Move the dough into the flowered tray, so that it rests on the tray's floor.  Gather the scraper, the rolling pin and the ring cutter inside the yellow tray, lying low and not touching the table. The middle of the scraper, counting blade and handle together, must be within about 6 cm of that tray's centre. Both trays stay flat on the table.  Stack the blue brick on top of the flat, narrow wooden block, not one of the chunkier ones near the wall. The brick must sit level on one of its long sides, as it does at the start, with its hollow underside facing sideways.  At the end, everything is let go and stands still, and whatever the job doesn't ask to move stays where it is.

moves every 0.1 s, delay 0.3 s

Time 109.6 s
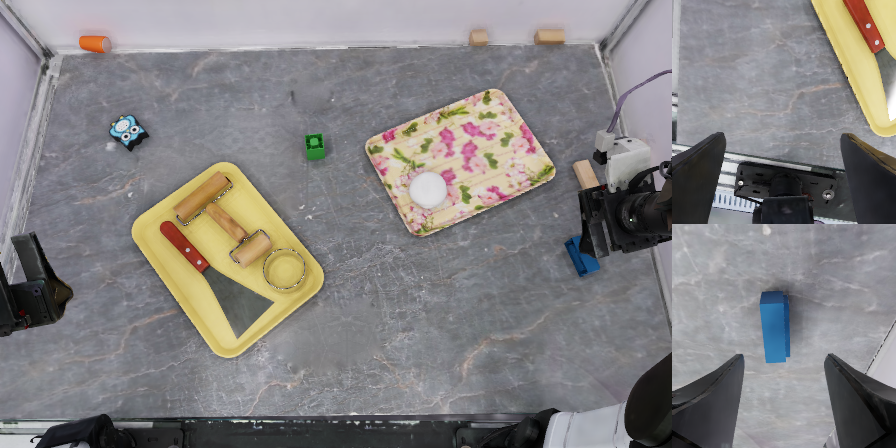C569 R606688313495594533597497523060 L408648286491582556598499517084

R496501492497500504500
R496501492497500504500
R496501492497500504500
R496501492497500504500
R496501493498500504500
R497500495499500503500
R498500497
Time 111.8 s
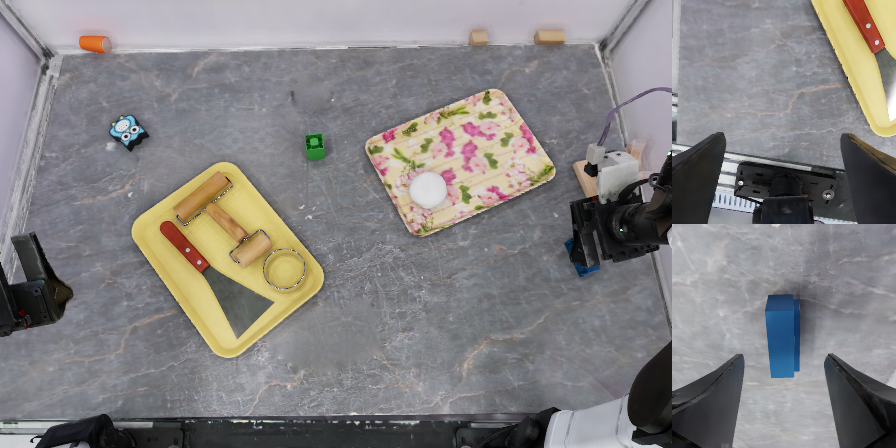C569 R605696311491595531597501523060 L408648286491582556598499517084

R499512499
R499512499
R499512499
R499511499
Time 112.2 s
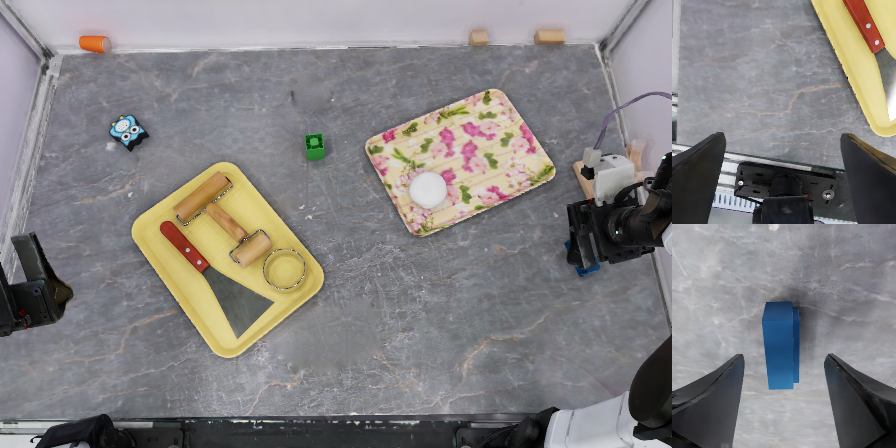C569 R605698312491595531597501523060 L408648286491582556598499517084

R499509499
R499507498
R499507498
R498507498
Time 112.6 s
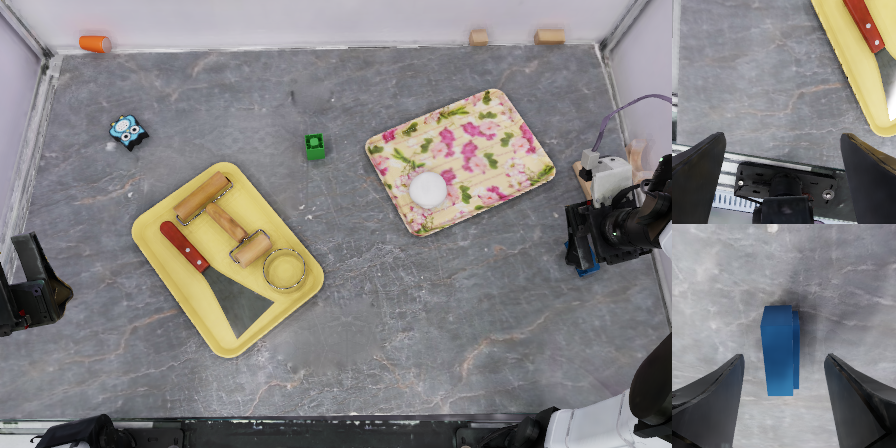C569 R606700312492595531597501523060 L408648286491582556598499517084

R498507498
R498507497
R498507497
R498507497
R498506498
R498506498
R499505498
R499504499
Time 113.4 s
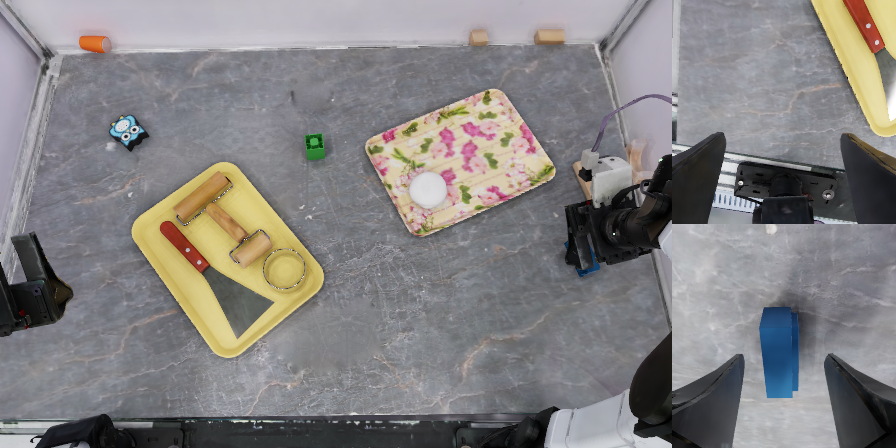C569 R606700312492594532597501524060 L408648286491582556598499517084

R499504499
R499504498
R499504498
R499504498
R499504498
R499504498
R499503499
hold
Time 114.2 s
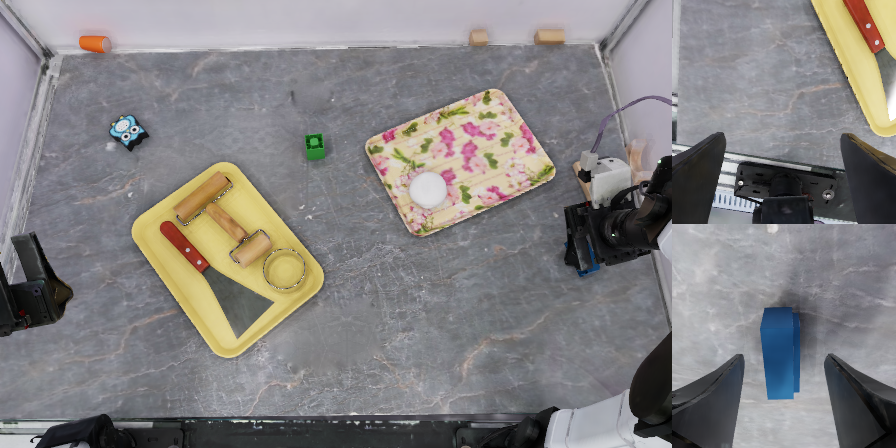C569 R605701312492594532597501524060 L408648286491582556598499517084

hold
hold
hold
hold
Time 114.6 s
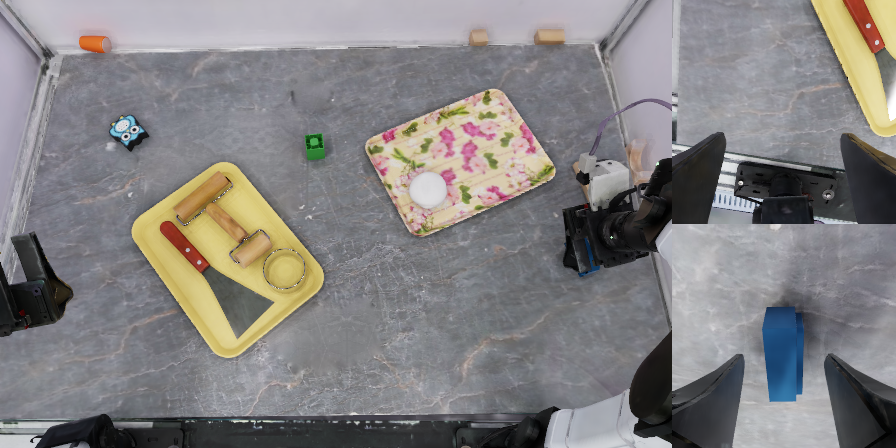C569 R605702311491595532597501524060 L408648286491582556598499517084

R500501500500499500460
R500501500500499500460
R500501500500499500460
R500500500499500500476
R500501499499500500477
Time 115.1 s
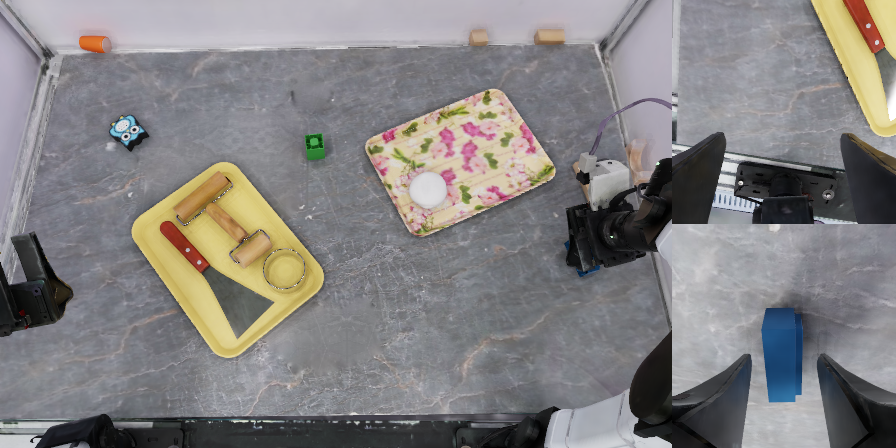C569 R605702312491594532597501524036 L408648286491582556598499517084

R500501499499500500477
hold
hold
hold
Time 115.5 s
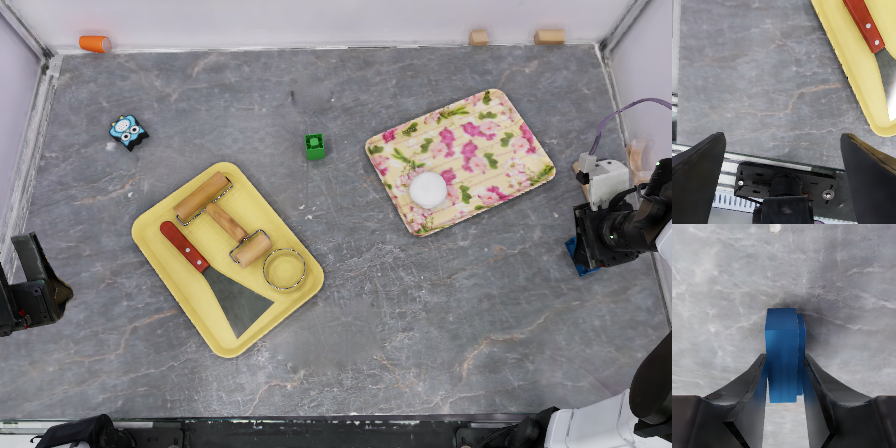C569 R605702312491594532597501524024 L408648286491582556598499517084

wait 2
R500495500
R500489499
R500477500
R501465501
R503454508
R504447513501501499490
R506454520501502499490
R506464525500504500490
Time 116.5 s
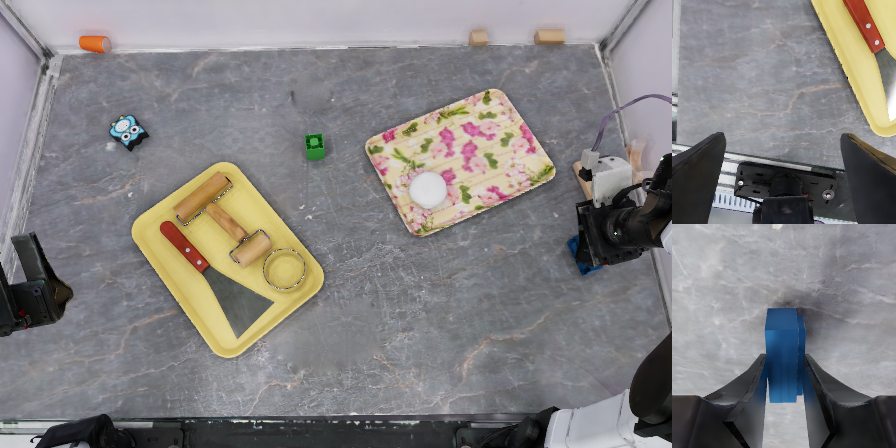C569 R605700311490595530597502524024 L408648286491582556598499517084

R507483530498505501490
R506497531496506502490
R504501529497505501490
R503501526498504500490
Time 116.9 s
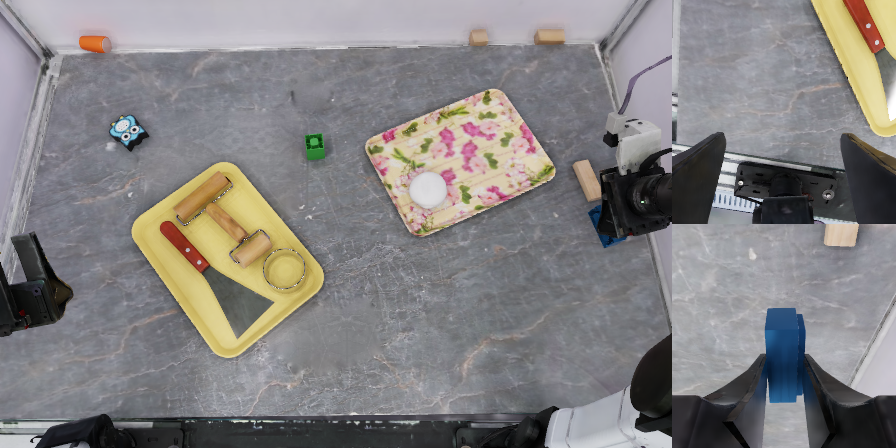C569 R609686319493594535597499524024 L408648286491582556598499517084

R503499522499504499490
R503498519500503498490
R502498516500503498490
R501496513500502498490
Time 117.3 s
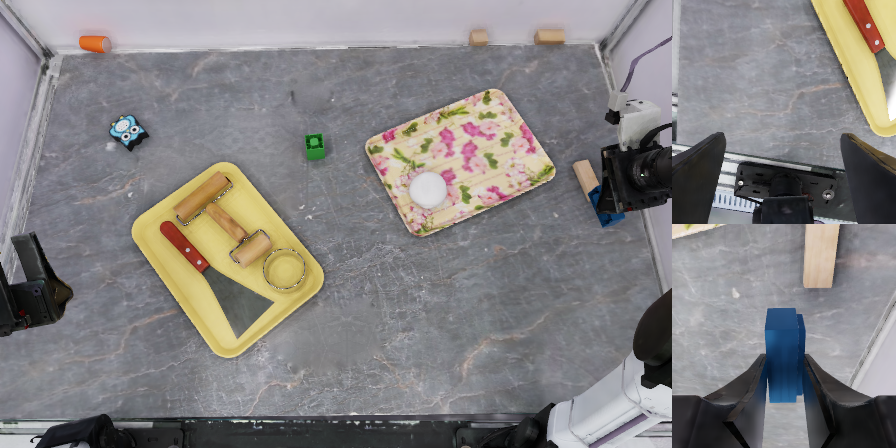C569 R612689330491594532598502521024 L408648286491582556598499517084

R501495513500502498490
R501495512
R500496510
R499496510
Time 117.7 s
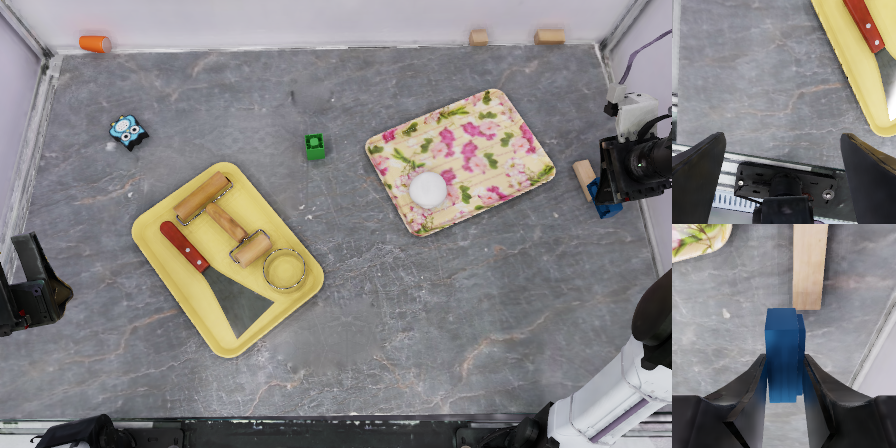C569 R614691334491595531598502520024 L408648286491582556598499517084

R499496509
R499494508
R498492505
R498491504501502498490
